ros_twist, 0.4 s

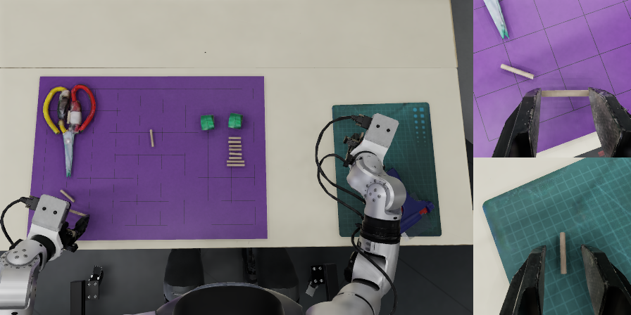R 338 -287 27, 59 -25 -77, -39 -92 0, 26. L 183 302 52, 52 -19 -83, -33 -94 1, 37. Camera 149 1 864, 18 -2 -98, -1 -100 2

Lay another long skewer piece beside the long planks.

right_twist: {linear: {x: 0.000, y: 0.000, z: 0.000}, angular: {x: 0.00, y: 0.00, z: 0.00}}
right_gripper: {position: 0.026}
left_twist: {linear: {x: 0.052, y: -0.099, z: 0.012}, angular: {x: -0.02, y: -0.08, z: 0.10}}
left_gripper: {position: 0.024}
